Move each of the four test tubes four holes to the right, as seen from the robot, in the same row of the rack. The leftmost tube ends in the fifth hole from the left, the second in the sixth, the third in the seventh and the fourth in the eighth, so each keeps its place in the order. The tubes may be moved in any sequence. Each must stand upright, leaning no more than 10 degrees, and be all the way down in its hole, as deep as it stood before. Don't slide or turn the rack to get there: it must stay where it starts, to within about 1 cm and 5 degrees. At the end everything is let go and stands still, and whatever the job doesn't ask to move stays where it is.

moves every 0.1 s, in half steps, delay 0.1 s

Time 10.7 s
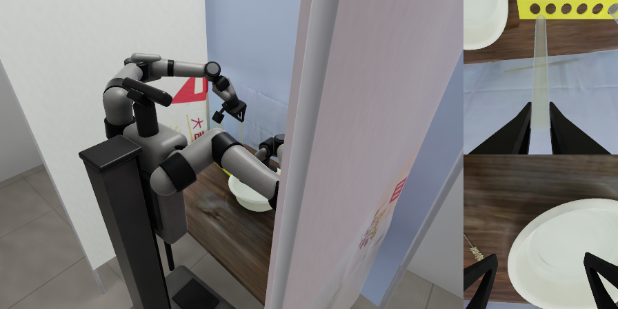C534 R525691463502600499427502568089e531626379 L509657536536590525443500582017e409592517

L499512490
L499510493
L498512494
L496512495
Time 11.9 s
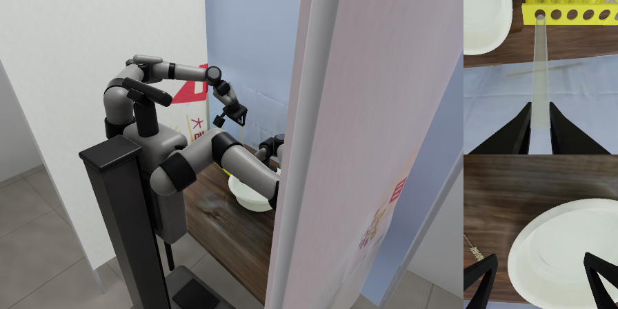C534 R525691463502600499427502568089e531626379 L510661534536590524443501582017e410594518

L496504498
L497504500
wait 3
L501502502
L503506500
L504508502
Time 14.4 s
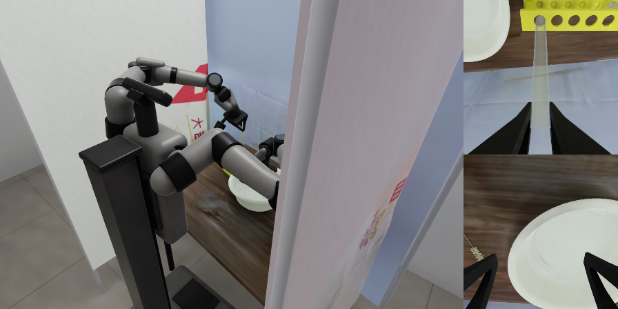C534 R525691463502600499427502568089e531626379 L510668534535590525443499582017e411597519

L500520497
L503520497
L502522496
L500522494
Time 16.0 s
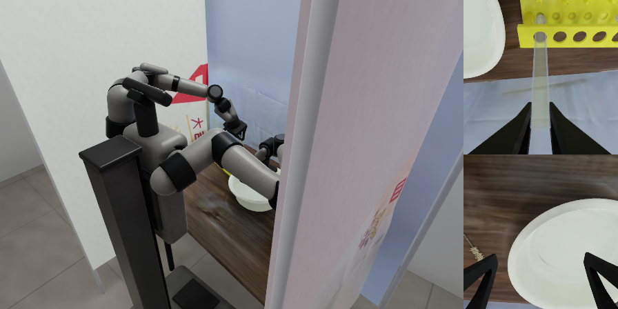C534 R525691463502600499427502568089e531626379 L510680534535590525443499582017e412602521

L502512499
L500512497
L502512499
L502510499
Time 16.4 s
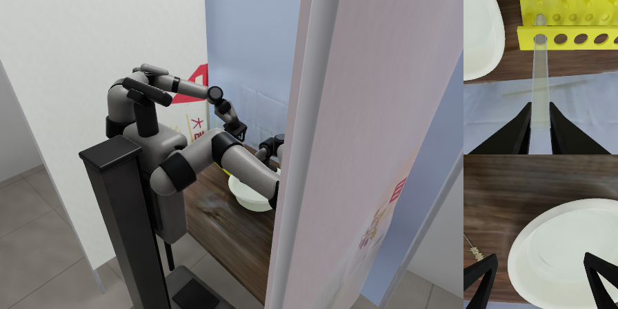C534 R525691463502600499427502568089e531626379 L510681534535590525443499582017e413603521

L502510499
L502506499
hold
hold
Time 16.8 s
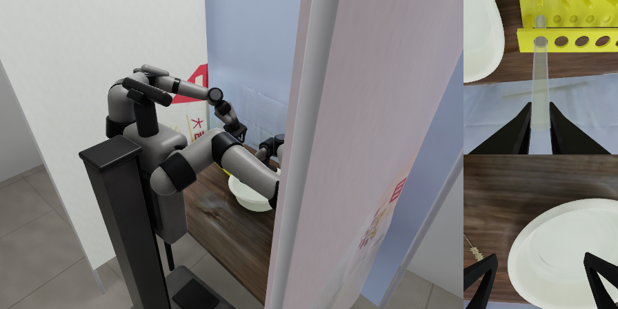C534 R525691463502600499427502568089e531626379 L510683534535590525443499582017e413604522

hold
hold
hold
L500500500500502500514
L500500500500500500509
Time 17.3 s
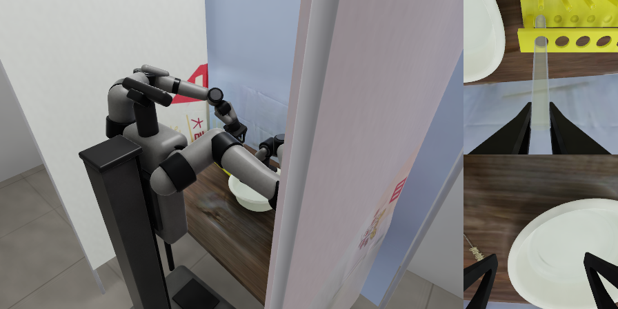C534 R525691463502600499427502568089e531626379 L510683534535590525443500582019e413604522

hold
hold
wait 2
L490490495
L482480492
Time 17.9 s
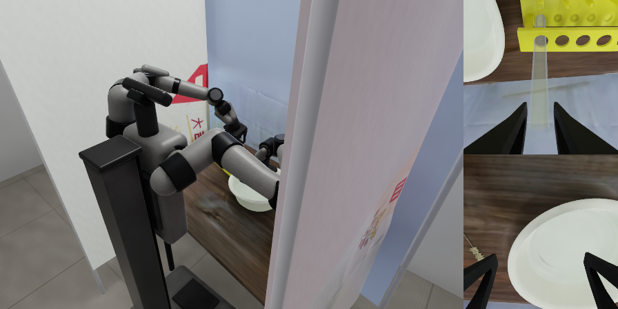C534 R525691463502600499427502568089e531626379 L510683533535590524443500582027e412604521

L474466485
L467456489
L478472493
L493488504
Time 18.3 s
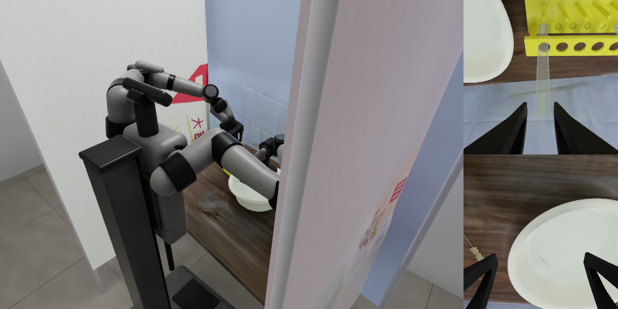C534 R525691463502600499427502568089e531626379 L505677529535591524444500583027e408600520

L498498504
L498498504
L498498504
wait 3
L496498517500502497500e493502501
L482492555e479504503
L454488603502502496500e460506503
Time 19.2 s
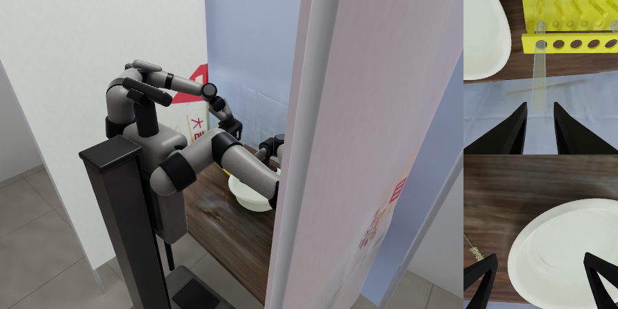C534 R525691463502600499427502568089e531626379 L504676532536590524444500583027e406599520

L423488634e446506502
L395494635498498501500e443506498
L392500611497496505500e451504498
L423500566497496505500e469502498
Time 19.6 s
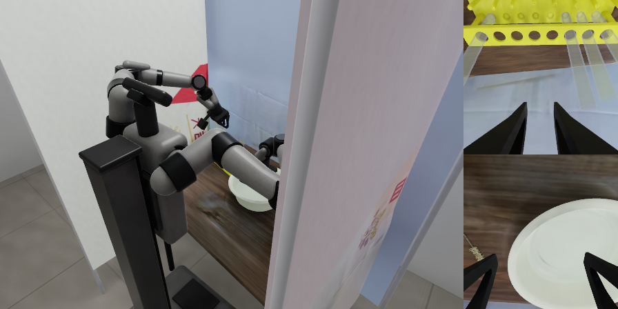C534 R525691463502600499427502568089e531626379 L488674557537589525444500583027e397600520

L467500523e487502500
hold
L503498495
L503500495
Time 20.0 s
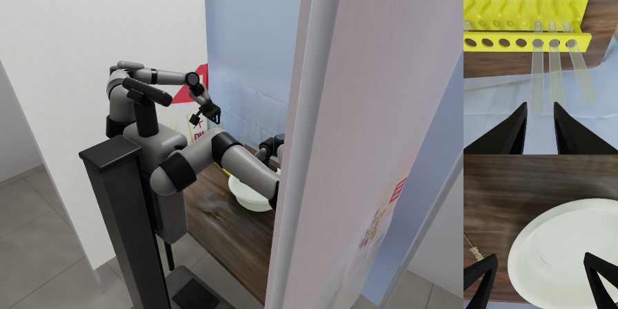C534 R525691463502600499427502568089e531626379 L480674564535590526442499581027e393600520

L503500495
L502500496
L503498497
hold
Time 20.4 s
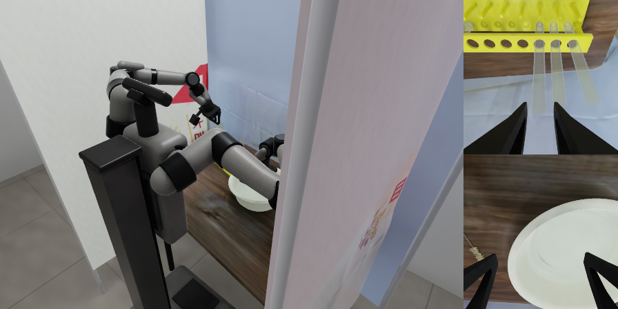C534 R525691463502600499427502568089e531626379 L481674563535590525443500582027e393600520

hold
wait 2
L499504496
L498506491
L495514494
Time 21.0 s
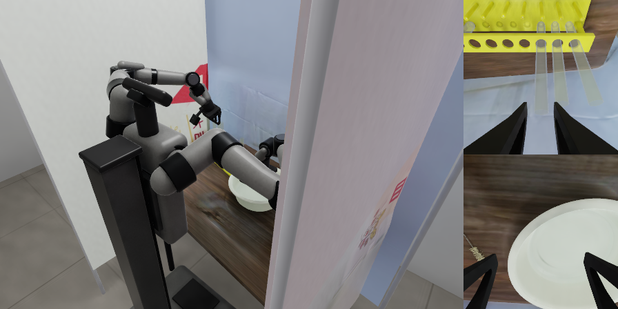C534 R525691463502600499427502568089e531626379 L481674562535590524443500582027e393600520

L493522498
L491522502
L500514506
L509506511
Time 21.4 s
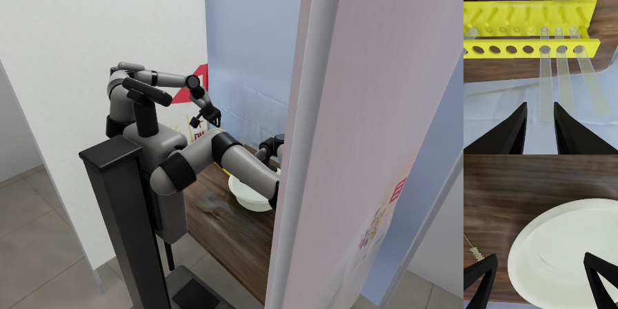C534 R525691463502600499427502568089e531626379 L481677561535591523444501583027e393601520

L512504514
L513502510
L512500508
L509502508
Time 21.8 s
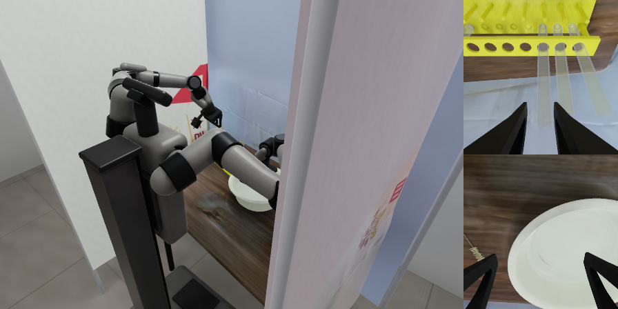C534 R525691463502600499427502568089e531626379 L483678563535590524443500582027e395602521

L508504506
L508504506
L508502506
L508502506
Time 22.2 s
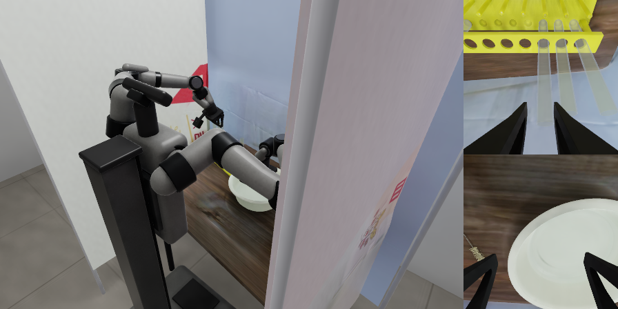C534 R525691463502600499427502568089e531626379 L484678564535590524443500582027e397603522

L507502505
L505504506
L507504508
L508504506
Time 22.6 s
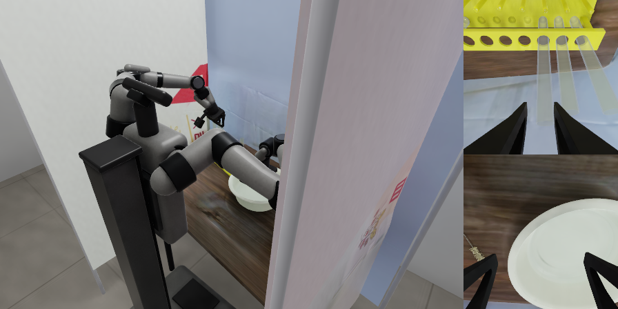C534 R525691463502600499427502568089e531626379 L486679565535590524443500582027e398604522

L508502503
L507502505
L502502506
hold
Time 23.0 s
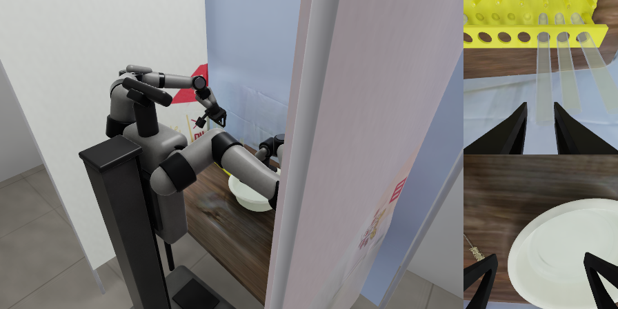C534 R525691463502600499427502568089e531626379 L487679566535590524443500582027e400605523

hold
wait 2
L495500507500502500495
L492500509500502500495
L494500508500500500492
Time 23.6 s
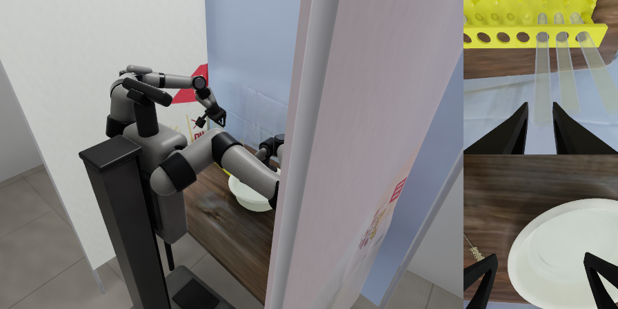C534 R525691463502600499427502568089e531626379 L487679567535590524444500583023e400605523

L497500503500500500492
L500492503500498500492
L504484505500498500493
L502472506500498500495
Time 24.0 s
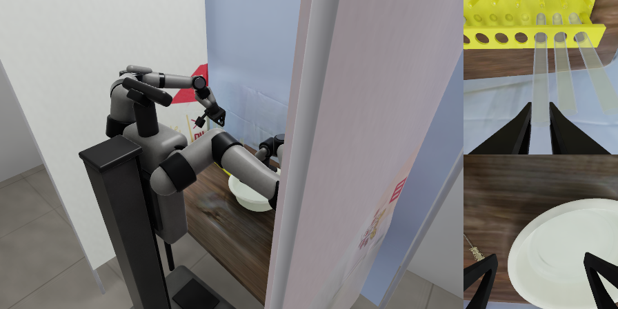C534 R525691463502600499427502568089e531626379 L486679567535591523444500583017e400605523

L501460504503500500495
L501450504503500500506
L498444504
L501438504
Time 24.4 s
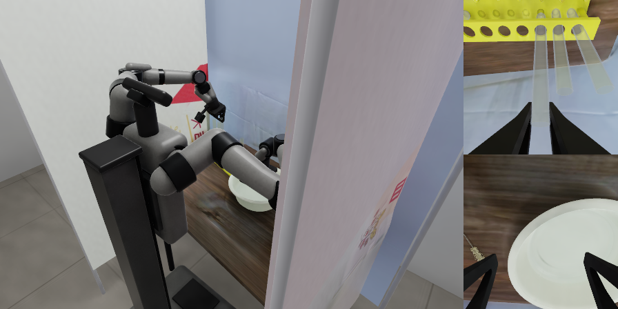C534 R525691463502600499427502568089e531626379 L487672567535591523444500583017e400602522

L504438502
L503438503
L500438503
L503452497
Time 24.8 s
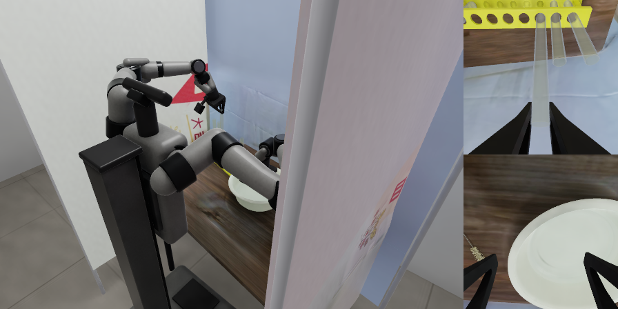C534 R525691463502600499427502568089e531626379 L487661567535591523444500583017e400598520

L506468492
L518468472
L528458455
L530466456
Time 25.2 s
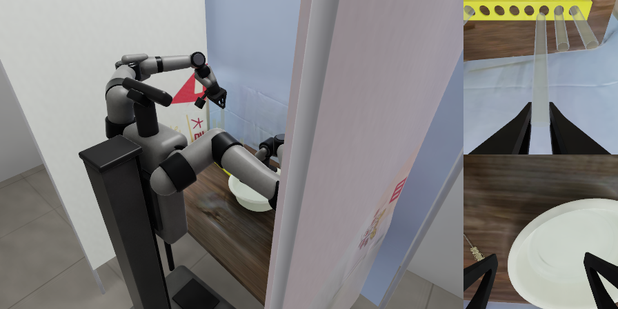C534 R525691463502600499427502568089e531626379 L489653564535591524443500582017e401594519

L522486468
L515502477
L517502477
L522496476
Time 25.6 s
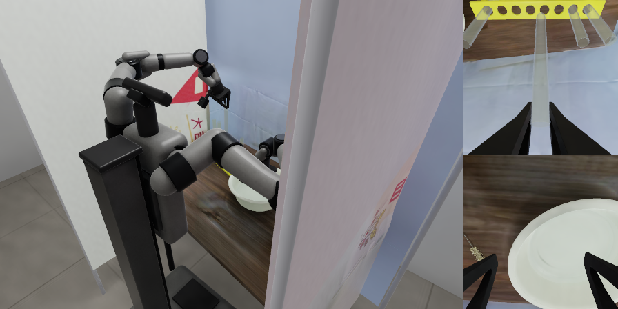C534 R525691463502600499427502568089e531626379 L493651558534591524444500583017e402591517

L522494476
L519498476
L513498484
L514500485
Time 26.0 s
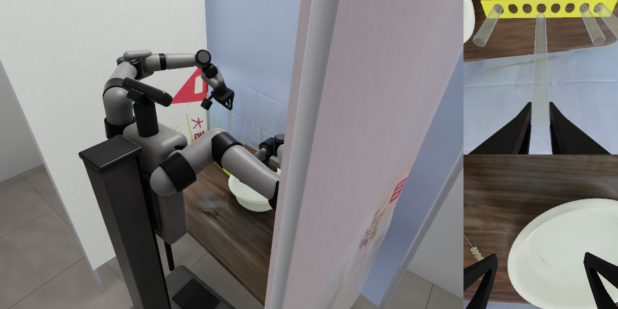C534 R525691463502600499427502568089e531626379 L496650553535591524444500583017e404591517

L515502484
L519506476
L520504475
L516504479
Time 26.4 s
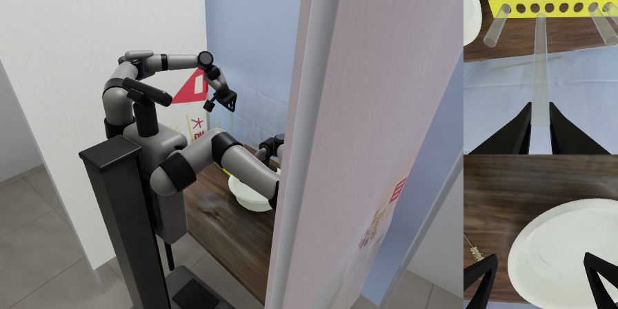C534 R525691463502600499427502568089e531626379 L499651549535591524444500583017e405590517

L514502483
L513502484
L511502488
L509506489
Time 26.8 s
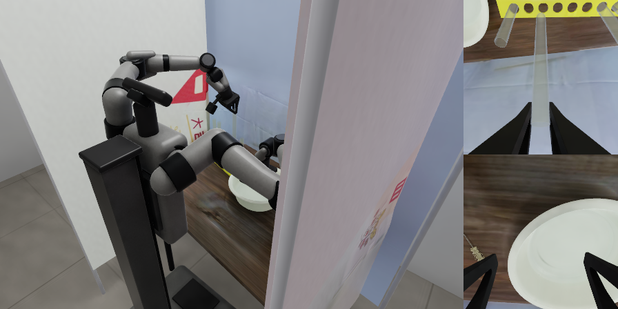C534 R525691463502600499427502568089e531626379 L502652546535591524444500583017e406590516

L508508491
L507508489
L505508490
L505508493
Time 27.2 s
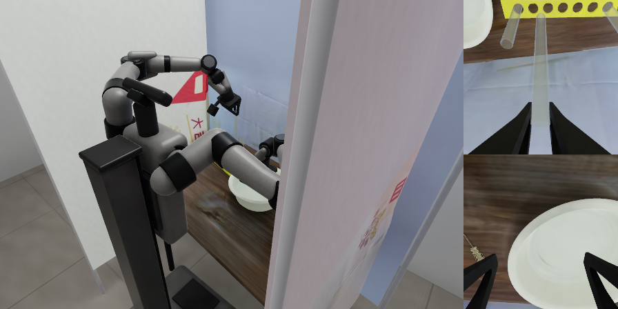C534 R525691463502600499427502568089e531626379 L504653544535590524444500583017e407590516

L505508493
L505508490
L505510490
L503510492
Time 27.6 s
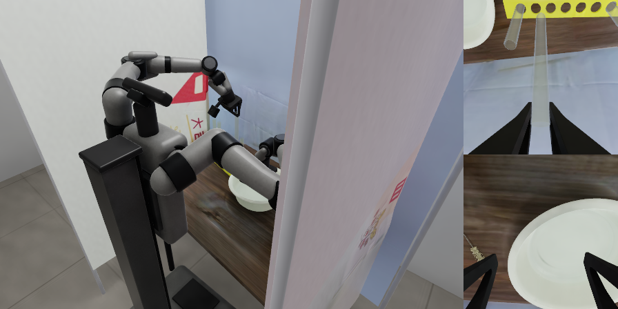C534 R525691463502600499427502568089e531626379 L504654543535590524444500583017e407590516

L502508496
L500510497
L500510497
L499514498
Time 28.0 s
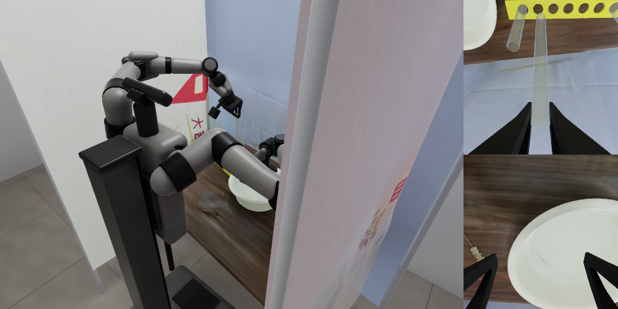C534 R525691463502600499427502568089e531626379 L505655542535590524444500583017e408591517

L498514501
L498514501
L498512501
L498506501
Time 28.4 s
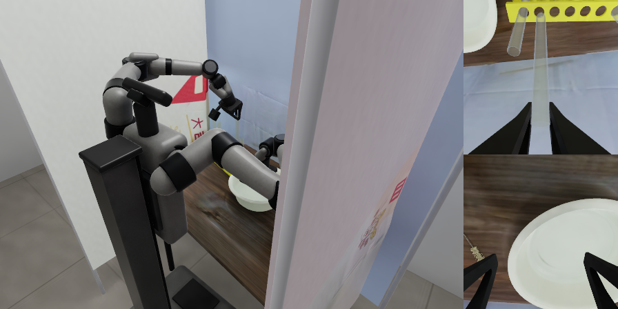C534 R525691463502600499427502568089e531626379 L505657541535591524444500583017e408592517

L498504501
hold
hold
hold
hold
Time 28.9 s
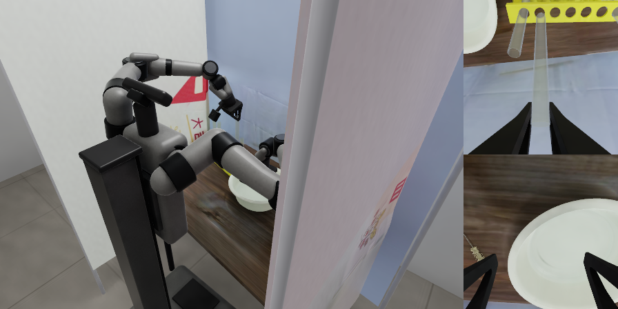C534 R525691463502600499427502568089e531626379 L505658541535591524444500583017e408592517

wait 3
L500502500
L500508500
L499510498
L499508498
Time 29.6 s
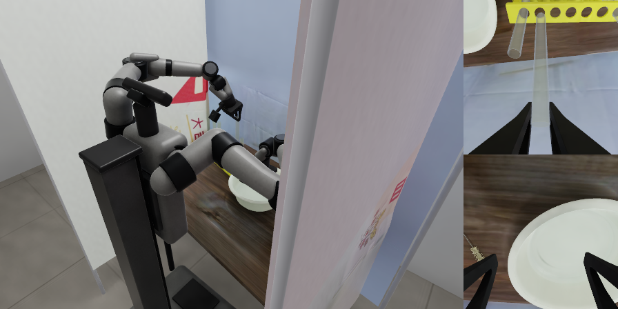C534 R525691463502600499427502568089e531626379 L505659541535590524444500583017e408592517

L500506497
L500508500
L500512500
L500508500
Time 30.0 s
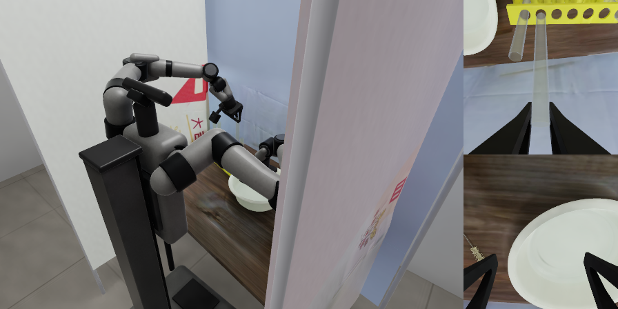C534 R525691463502600499427502568089e531626379 L505660540535590524444500583017e408592517

L499506498
L500508497
L499510498
L498508501
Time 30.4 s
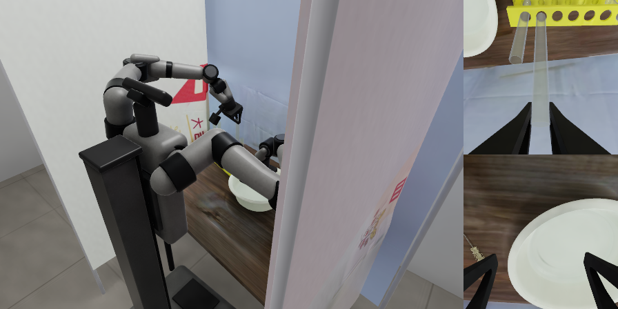C534 R525691463502600499427502568089e531626379 L505661540535590524444500583017e408593518

L500508500
L500508500
L500510500
L500506500
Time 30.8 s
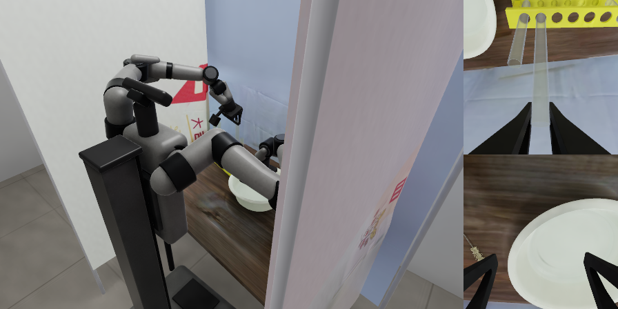C534 R525691463502600499427502568089e531626379 L505663540535590524444499583017e408594518

hold
hold
hold
L502514499
L503524497
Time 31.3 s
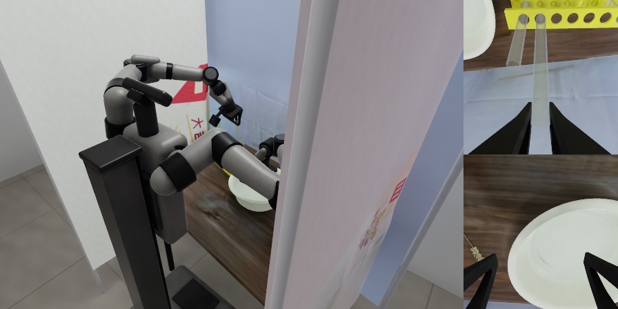C534 R525691463502600499427502568089e531626379 L505664541535590525444499583017e408594518

L500522494
L500518497
L502518499
L502520499
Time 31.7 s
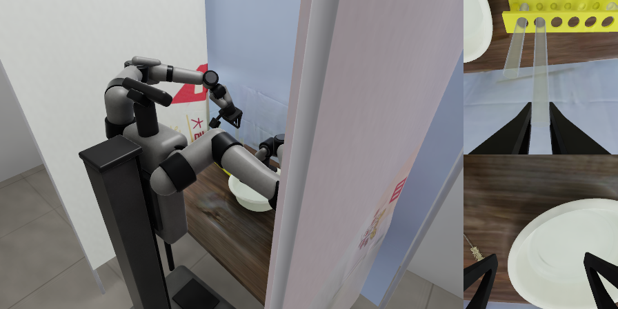C534 R525691463502600499427502568089e531626379 L505668541535590525443499582017e408596519

L500522497
L502518496
L502516496
L502514496
